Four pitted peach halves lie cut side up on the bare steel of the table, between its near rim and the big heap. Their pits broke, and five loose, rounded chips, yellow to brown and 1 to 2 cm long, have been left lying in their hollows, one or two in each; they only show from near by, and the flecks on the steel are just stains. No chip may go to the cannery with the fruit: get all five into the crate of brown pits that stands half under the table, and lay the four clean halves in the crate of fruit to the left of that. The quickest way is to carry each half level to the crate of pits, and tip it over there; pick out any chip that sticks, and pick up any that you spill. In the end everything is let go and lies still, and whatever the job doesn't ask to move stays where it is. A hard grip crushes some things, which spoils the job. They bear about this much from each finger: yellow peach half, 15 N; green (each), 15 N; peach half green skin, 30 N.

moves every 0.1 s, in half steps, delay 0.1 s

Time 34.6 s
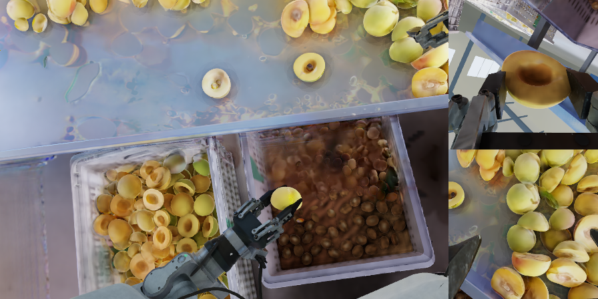C569 R532682344467583545580500561102e602565251 L472725278576519562436540566050e365635207

L493496508508498503500
L497500503
hold
hold
hold
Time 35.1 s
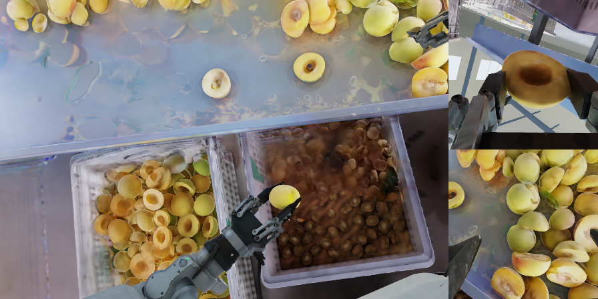C569 R532682344467583545580500561102e602565251 L471724279575518564434531568050e364638203

hold
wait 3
L500498500465492471500
L500498500430484440500
L505496498415482427500
L507494498415480422500
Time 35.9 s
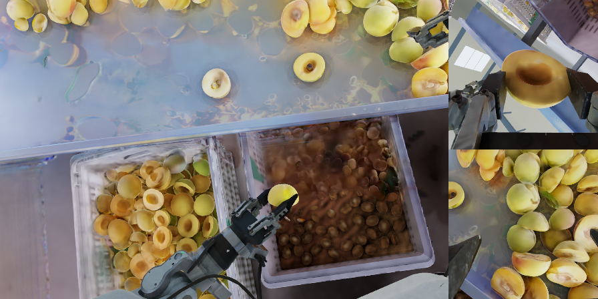C569 R532682344467583545580500561102e602565251 L471724279574519564442566548050e364637202

L507492498418480423500
L505494498420482426500e501492515
L479498495439490456500e499464510
L455506489456500485500
L439508492464498494500
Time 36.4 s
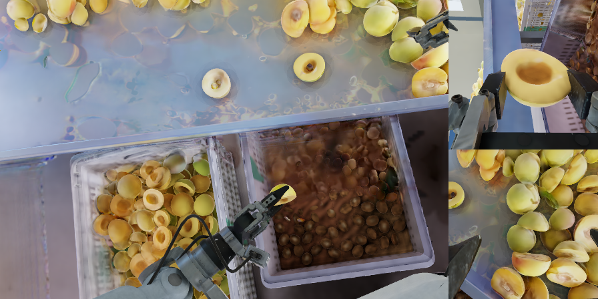C569 R532682344467583545580500561102e602565251 L469722279576520562487598483050e364635200

L441506493464498494500
L439508492463498496500
L436508495463496496500
L437508493463494496500
L435510493465494497500
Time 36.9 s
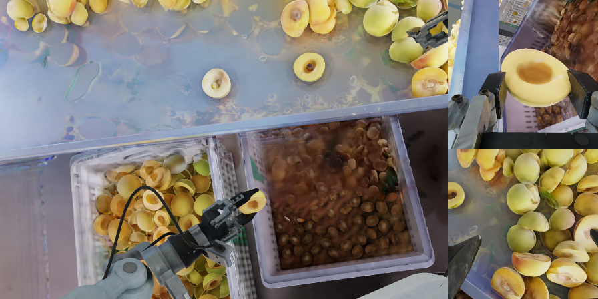C569 R532682344467583545580500561102e602565251 L454724277576536554494587451050e363625190

L435510493465492498500
L435514493464492500500
L437514491465490498500
L436518491464490500500
L436520489465490503500
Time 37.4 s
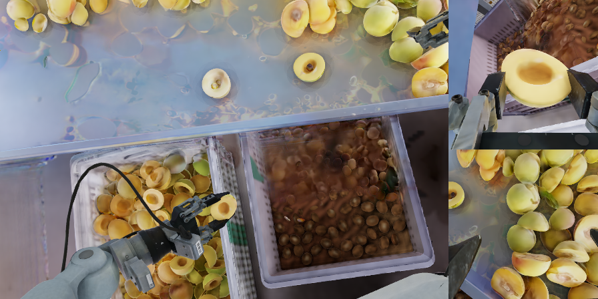C569 R532682344467583545580500561102e602565251 L438728275573551546501566425050e364617187

L437522491465488503500
L440528490465486503500
L440532490466486505500
L440536490466486505500e504492520
L442540491466484505500e500504517
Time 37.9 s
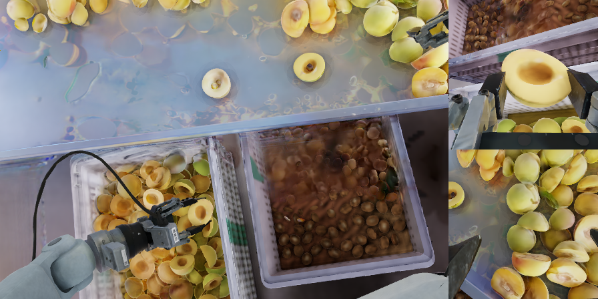C569 R532682344467583545580500561102e602565251 L423735274566566536510539409050e365610195

L449546495468480506500
L456550493468482508500
L463556491470482509500
L465560492470480509500e503516541
L473566493473480510500e501526540
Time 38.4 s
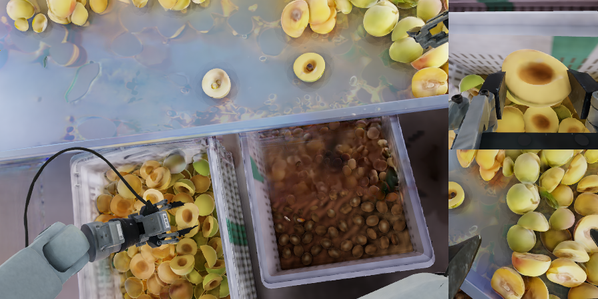C569 R532682344467583545580500561102e602565251 L410748273556579526526513404050e366611204

L480564497478484507500
L491544497486492504500
L491538497495498502500
L494538500
L496538499
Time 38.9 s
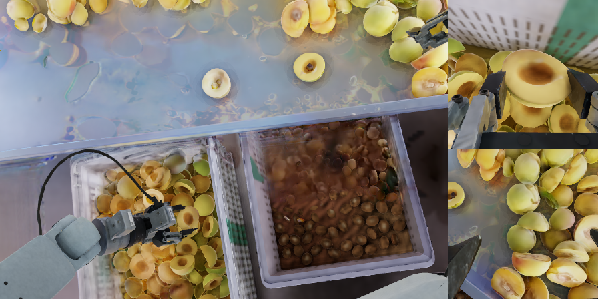C569 R532682344467583545580500561102e602565251 L406762272550584521535503406050e367616212

L496530499
L497522501
L497518501
L499514502
L499514502
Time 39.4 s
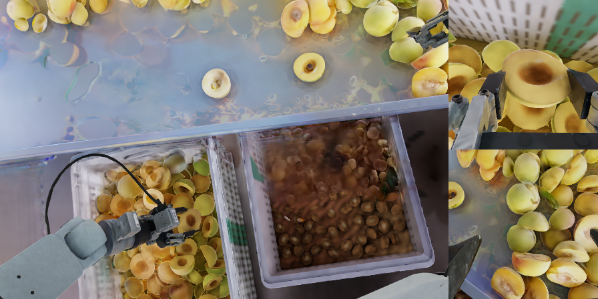C569 R532682344467583545580500561102e602565251 L405768271550584521535503406050e367621216

L499514502500502500500
L501510503
L501506503501502498520
L502504501501502498520
L502504501500500500516
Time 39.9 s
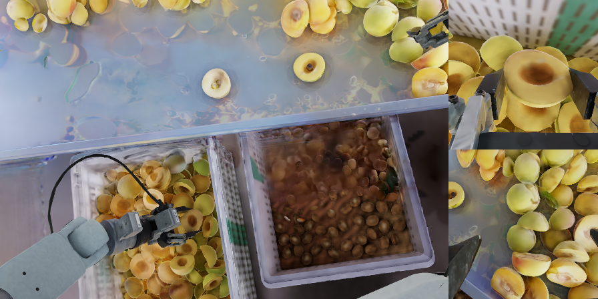C569 R532682344467583545580500561102e602565251 L404771272550584520534503406060e367623217

L504500501500500500505
L504500499
L504498499
L504498499
L504498499
hold
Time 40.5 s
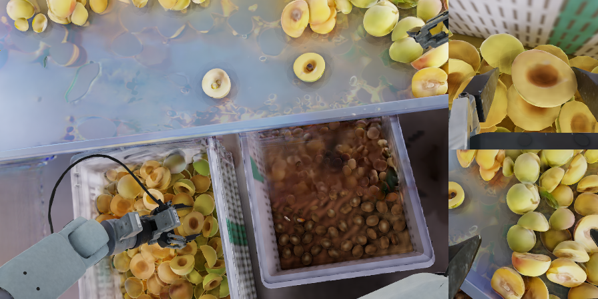C569 R532682344467583545580500561102e602565251 L404771272550584520534503406070e368624217

hold
hold
hold
L504470508
L506438513
L506408525
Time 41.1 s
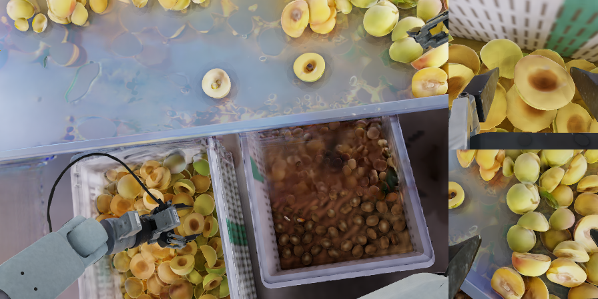C569 R532682344467583545580500561102e602565251 L405767272550584520533502406070e368621216

L509396524
L511388529503502492512
L511388529506502487512e495464439
L507392530507500486509e494476439
L509390535507500486500
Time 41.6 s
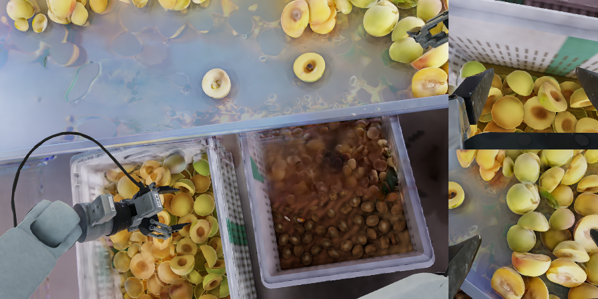C569 R532682344467583545580500561102e602565251 L408741278556581520533501406081e367608206

L511390542509502486500
L512392544509502486500
L511396548507500486500
L509396554507500486500e501492485
L512404563506500487500e501496503
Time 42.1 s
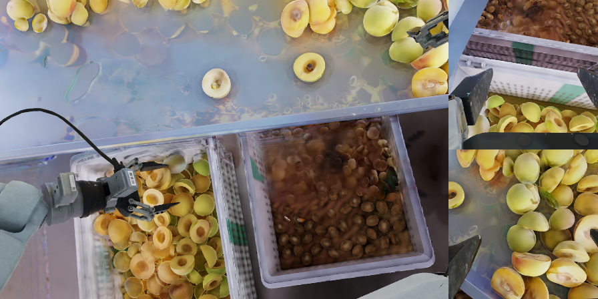C569 R532682344467583545580500561102e602565251 L413714287567571523531502405082e368603199

L517410574508500488500
L518436570506502489500
L516458565505500491500
L516470565505500491500
L507480541
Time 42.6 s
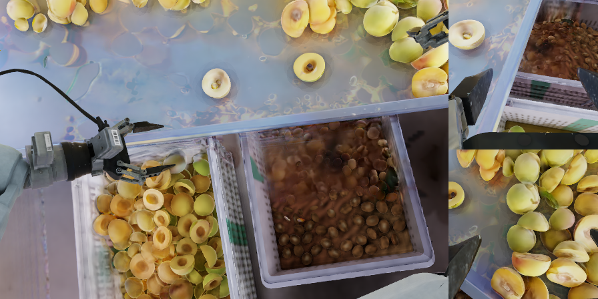C569 R532682344467583545580500561102e602565251 L418696303574562526531503405082e369602206

L508494545501500496500
L516500558503500492500
L524500572503500491500
L508504545
L506514544502500494500
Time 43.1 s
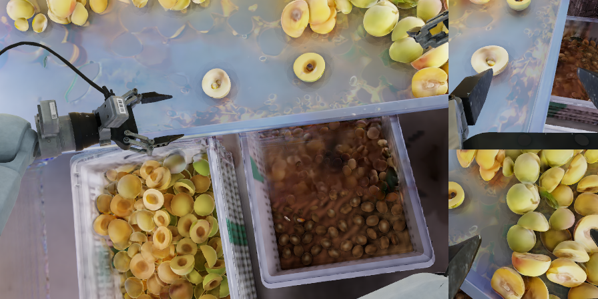C569 R532682344467583545580500561102e602565251 L423694316578556526530503405082e372605218

L514520558504500493500
L519526562503500492500
L509516543
L503518535503498499500
L505516534503500497500e506532525
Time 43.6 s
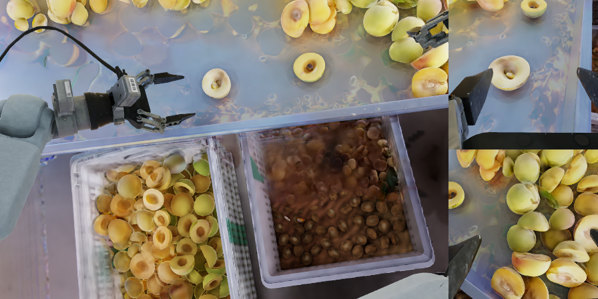C569 R532682344467583545580500561102e602565251 L427697327581551527530503405082e375612229

L508518532e508532526
L501516528
L500510523
L500508517
L501508515
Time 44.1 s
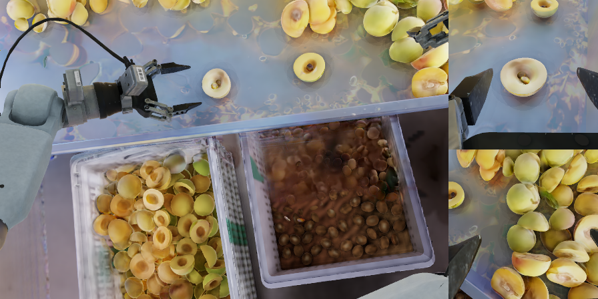C569 R532682344467583545580500561102e602565251 L429701333582550527529503404082e377617235

L501508515501498498500
L501508515
L500508513
L499504510
L498500506
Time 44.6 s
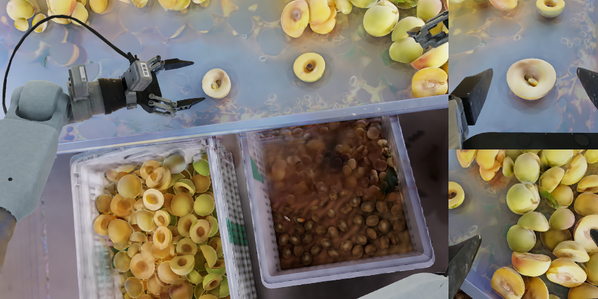C569 R532682344467583545580500561102e602565251 L430703336583549527530503405082e378619237

hold
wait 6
L513522505
L528542510
L540554507
L538552507
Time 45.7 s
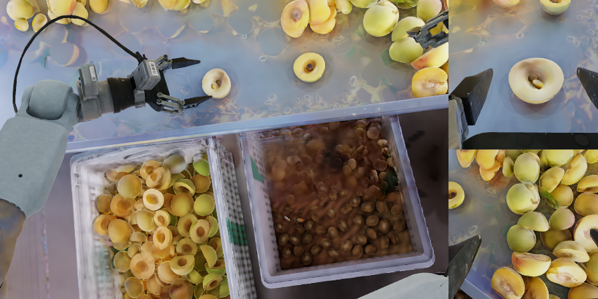C569 R532682344467583545580500561102e602565251 L434707338582549528531503405082e379622240

L526546505501500498495
L518542502501500498495
L506524502500500500493
L503506503499500502493
L499500502500500500493
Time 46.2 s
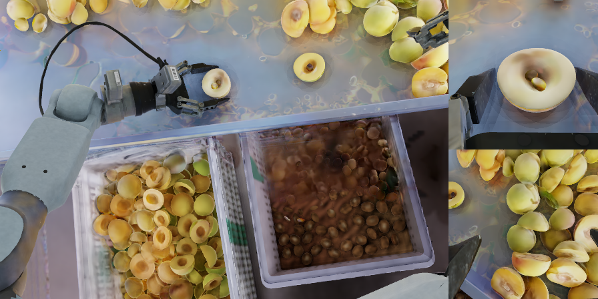C569 R532682344467583545580500561102e602565251 L439716339583548528531503405075e381627243

L500500500500500500493
L501502498500502500493
L503500499500502500493
L502500501500500500493
L500500500500500500493
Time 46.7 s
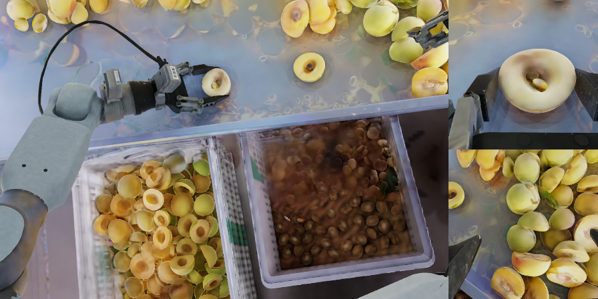C569 R532682344467583545580500561102e602565251 L439716340583549528530503405064e382627244

L501500498500500500493
L501500498500500500493
L501500498500500500493
L500500500500500500493
L498500499500500500493
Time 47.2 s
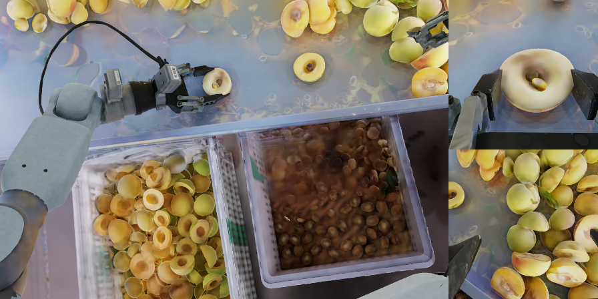C569 R532682344467583545580500561102e602565251 L439716340583548528530503405058e381627243

L498500499500500500495
L498500499500500500506
L501476496
L504450495
L514414484
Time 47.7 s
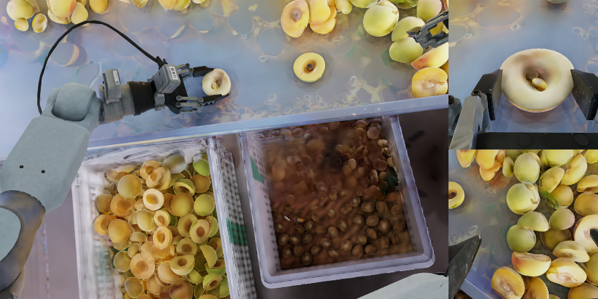C569 R532682344467583545580500561102e602565251 L439714339583549528530503405058e381625242

L526394469
L521430476
L513476487
L504504495
hold
